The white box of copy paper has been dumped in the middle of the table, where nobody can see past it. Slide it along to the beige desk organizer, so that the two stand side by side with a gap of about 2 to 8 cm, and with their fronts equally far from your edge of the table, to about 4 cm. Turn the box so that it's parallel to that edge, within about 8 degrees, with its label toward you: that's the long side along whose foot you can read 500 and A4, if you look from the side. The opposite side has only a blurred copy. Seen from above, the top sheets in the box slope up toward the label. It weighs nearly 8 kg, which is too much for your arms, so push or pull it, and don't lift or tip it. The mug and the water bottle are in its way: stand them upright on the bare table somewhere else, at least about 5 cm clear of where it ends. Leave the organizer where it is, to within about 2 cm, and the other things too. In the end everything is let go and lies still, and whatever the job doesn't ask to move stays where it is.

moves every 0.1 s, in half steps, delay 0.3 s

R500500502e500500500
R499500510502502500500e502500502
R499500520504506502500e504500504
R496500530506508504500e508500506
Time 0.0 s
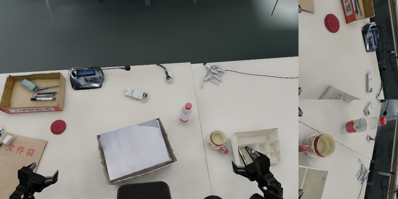C567 R604782300471558576592496539107e573765190 L382785290523560576595501470106e412754175

R494500538508512504500e510502507
R494504542506514506500e512502509
R490506544506514506500e513502511
R488508545506516506500e515502511
R486514543502518508500e515502513
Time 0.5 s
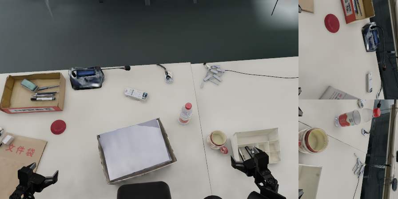C567 R604782307476554581595497530107e575765191 L382785290523560576595501470106e412754175

R484520541500518508500e517502515
R480522537498516506500e517502515
R476530531494518506500e517500515
R475534525492518506500e517500515
R471536518490516505500e517500515
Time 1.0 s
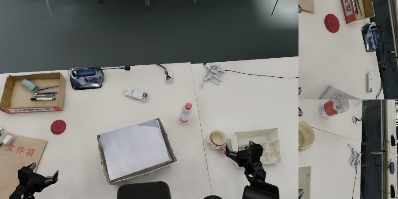C567 R601786318487551585599502514107e578766194 L382785290523560576595501470106e412754175

R471538511486514503500e517500515
R472540503484512501500e517500515
R472538499484510499500e513500513
R472538493484510497500e513500511
R474534491484508497500e511498511
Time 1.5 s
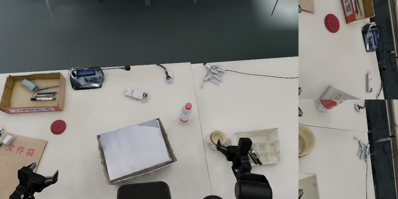C567 R596795322499558581600506497107e582766197 L382785290523560576595501470106e412754175

R475530487486506497500e512498509
R481524487488504495500e508498506
R483522487488502495500e508500506
R486514491492502498500e506500506
R492506496e504500502
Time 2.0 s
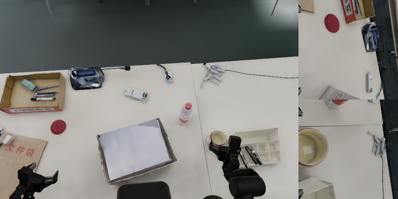C567 R590803320507568572599503487107e585766200 L382785290523560576595501470106e412754175

R496504498e502500500
hold
hold
hold
hold
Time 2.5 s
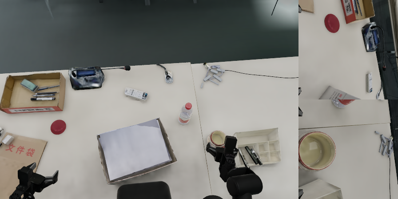C567 R588806318509572569599501486107e586766201 L382785290523560576595501470106e412754175

R502510508
R501518516
R497522520
R497520522
R499520522
R501520522
R499520522
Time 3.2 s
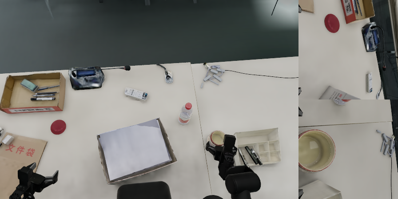C567 R588809321510572569599500486107e587766203 L382785290523560576595501470106e412754175

R499520522
R499520524
R501518522
R499514516
R499510514
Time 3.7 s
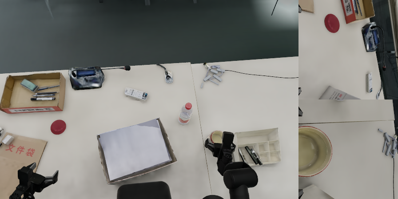C567 R589815326510572569599500486107e587768207 L382785290523560576595501470106e412754175

R498504508500498500466
R498498504500498500466
R498498502500500500473
R500498502500500500482
R500492502500500500482
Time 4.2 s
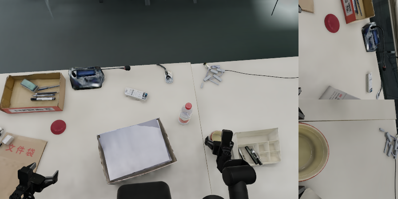C567 R589818329509572569599500486096e588769210 L382785290523560576595501470106e412754175

R498488502500500500482
R500476504
R502466506
R502462506
R502464506
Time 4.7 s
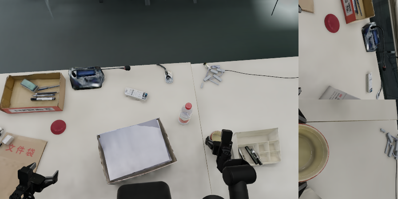C567 R589817328509573568599500487092e588769211 L382785290523560576595501470106e412754175

R502464506
R502462506
R502462504
R502462504
R502462506
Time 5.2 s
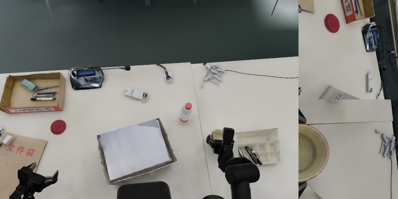C567 R589810328509573568599500487092e588769212 L382785290523560576595501470106e412754175

R502468506
R502478506
R502490504
R500494504
R500494504
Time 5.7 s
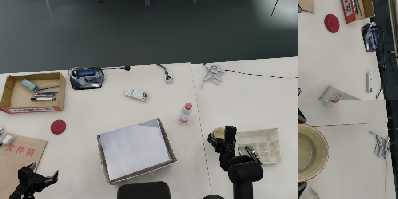C567 R589803329509573568599500487092e588770214 L382785290523560576595501470106e412754175

R500494502
R500494502
R500496502
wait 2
R500502508e500502504
R499508524502500504490e499506520
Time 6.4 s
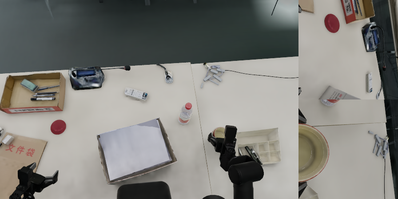C567 R589802329509572569599500487092e588770215 L382785290523560576595501470106e412754175

R497520548502500506490e498510540
R494526572502500508490e499512564
R489530592501498510490e498512582
R488530608502496508490e499508596
R486528615502496506490e498500606
R486522621502494504490e496492612
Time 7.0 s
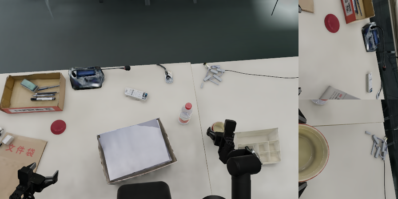C567 R588807340506572569599505486092e587772224 L382785290523560576595501470106e412754175

R490514622500494500490e496482614
R494504618500494498490e498474612
R500496608500494494490e499466604
R509492597500494492490e497462592
R514486583501494490490e498460580
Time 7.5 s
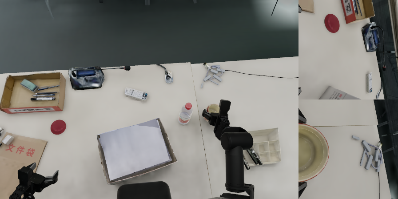C567 R586814368501572569599508490092e586771249 L382785290523560576595501470106e412754175

R516484567501496490490e499462566
R515484549500498492490e499470548
R513490529e500480530
R505496510e501490512
R504500502
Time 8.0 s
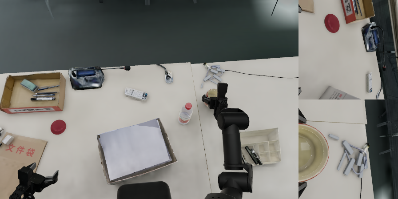C567 R588812388503572570600501494092e585763269 L382785290523560576595501470106e412754175

hold
R504500500
R504498500
R504498500
hold
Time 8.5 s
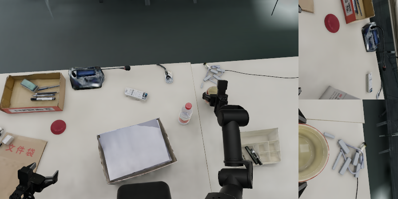C567 R588811391504572570600500494092e585761272 L382785290523560576595501470106e412754175

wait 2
R500506500
R500514500
R500526498
R498532498
R496530496
R494524496
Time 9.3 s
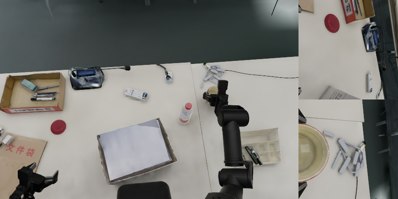C567 R590812391504571570600500494092e585761272 L382785290523560576595501470106e412754175

R496518498
R496514498
R496512498
R496506498498498500516
R496504498498498500516
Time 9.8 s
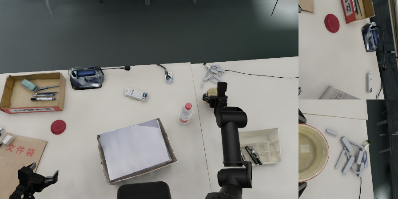C567 R590817391505571570600500494092e584761272 L382785290523560576595501470106e412754175

R496502498498500500514
R498506496498500500505
R499496488
R499486482
R501480480
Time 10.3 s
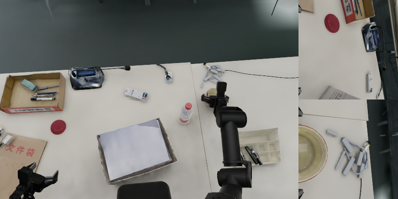C567 R589817391504572570600500494107e584761272 L382785290523560576595501470106e412754175

R503484482
R501484482
R503482480
R503478480
R503480478
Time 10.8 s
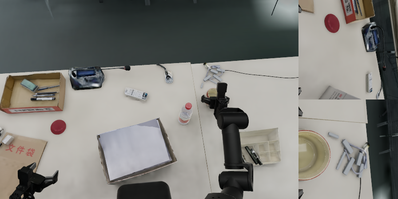C567 R588813388504572570600500495107e586763269 L382785290523560576595501470106e412754175

R501480478
R503480478
R503478480
R503480480
R503490488
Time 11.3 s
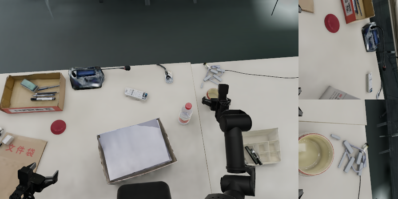C567 R588807383504572570600500495107e588764265 L382785290523560576595501470106e412754175

R502500494
R502504496
R502502498
hold
hold
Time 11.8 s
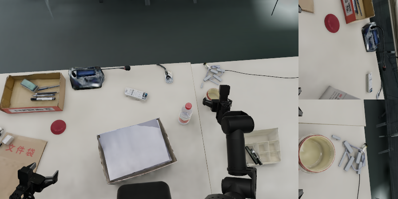C567 R588804381504572570600500495107e589764262 L382785290523560576595501470106e412754175

hold
R502496496502496500500e509500490
R499482486510486501500e530496466
R485464471520470499500e555490437
R457456448522454497500e575478414
R416460419518440497500e581462408
R377468393512430499500e579448414
R360480376506428502500e568442427
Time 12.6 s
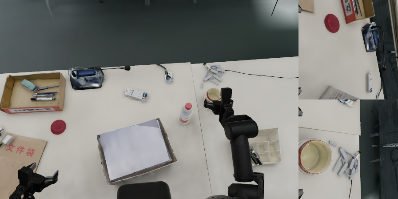C567 R586798377492564576600500510107e596762255 L382785290523560576595501470106e412754175

R372492379500438504500e551446449
R416502413496460502500e530464470
R464504460498482502500e511486489
R491502489
hold
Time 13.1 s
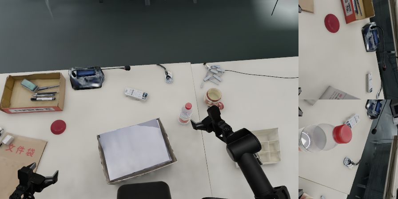C567 R557790352451557566580499561107e612751238 L382785290523560576595501470106e412754175

hold
hold
R494508506
R489516513
R487512511
R487510511500500500491
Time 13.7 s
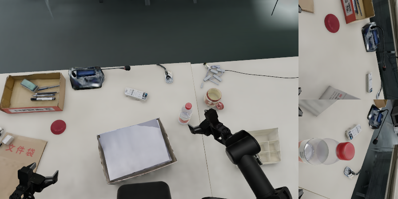C567 R554791349447557563576500564107e613750236 L382785290523560576595501470106e412754175

R485514515500500500491
R483518517500500500493
R483520517
R481518519
R481518519500500502492
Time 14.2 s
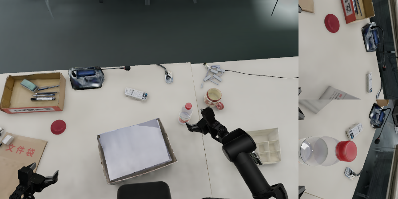C567 R552795352447557563576499565099e611752240 L382785290523560576595501470106e412754175

R481516519500500502492
R483516517500500502494
R483514517
R483514515
R483512513
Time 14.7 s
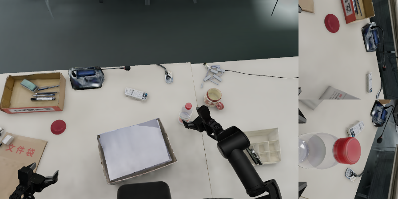C567 R549800356448558563577500564092e607756243 L382785290523560576595501470106e412754175

R485510511
R489508509
R489506509
R489506509
R490504505
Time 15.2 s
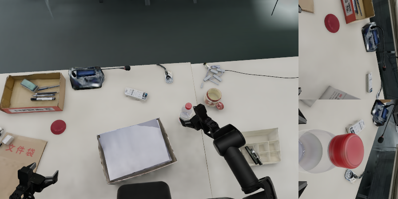C567 R546803360448558563577500564091e604759247 L382785290523560576595501470106e412754175

R494500502500500500460
R496498502500500500460
R496498502500500500468
R496498502500500500484
R496492502502500500484
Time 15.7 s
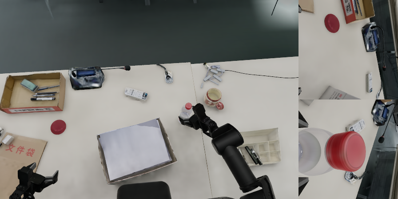C567 R545805361447558563577500564074e603759248 L382785290523560576595501470106e412754175

R498488502502500500484
R498478500
R500470500
R502464502
R504476504
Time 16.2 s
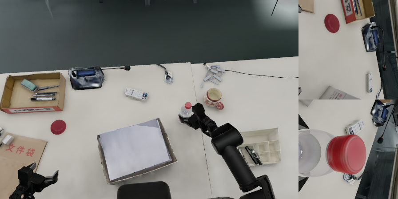C567 R544804361447558563576500564066e603759248 L382785290523560576595501470106e412754175

R504488504
R502496502
R502496502
R502496502
R502496502
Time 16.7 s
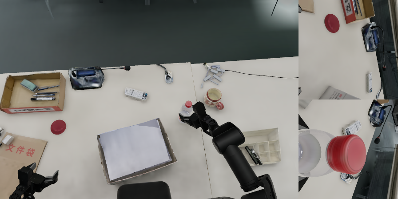C567 R544799361447557563577500564066e604758249 L382785290523560576595501470106e412754175

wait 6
R499500512
R499502524
R497502526
R493504524
R495504526 Le490486493
R495504528 Le488484491
R494502530
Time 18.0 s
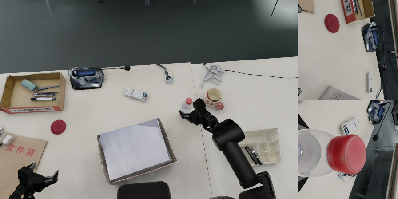C567 R545798365448557563577499564066e602758252 L382785290523560576595501470106e411754175

R494502530
R494502530
R493502522
R493506520
R493514522 Le488484493
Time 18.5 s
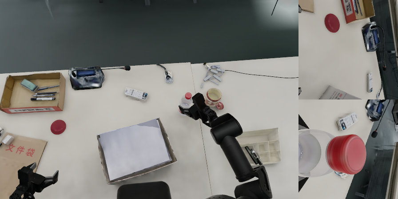C567 R544799373448557563577499564066e599759258 L382785290524560576595501470106e410752175

R495516526 Le488484493
R493516526
R495516526
R493516524
R495514514
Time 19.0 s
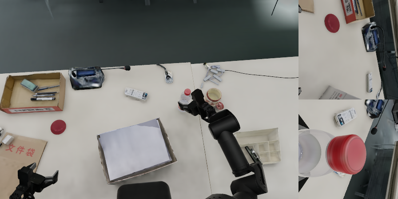C567 R544801379448557563577499564066e596759263 L382785290523560576595501470106e409751174

R494512504
R494512500 Le490486495
R494510498 Le490486493
R494506498498498502536
R496504498498498502536
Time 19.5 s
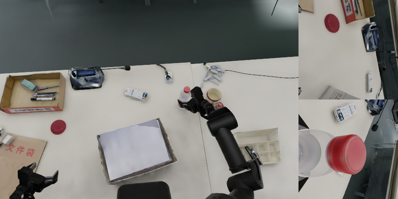C567 R544804383448557563577499564066e593759266 L382785290523560577595501470106e409750174

R496502500500500500529 L500500500500500500460
R496504498500500500511 L500500500500500500460
R501496490 L500500500500500500460
R509488484 L500500500500500500460
R517486483 L500500500500500500460
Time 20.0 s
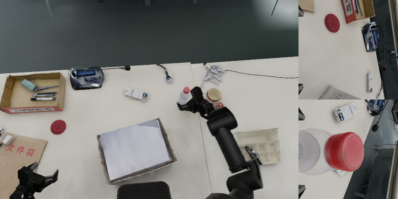C567 R544804383448557563577500564100e593759266 L382785290523560576595501470090e408749173

R515490489 L500500500500500500460e492488496
R511494489498500500506 L500500500500500500460e492488496
R511492489500500500506 L500502498500500500474
R513490489500500498505 L500500500500500500489
R511492489
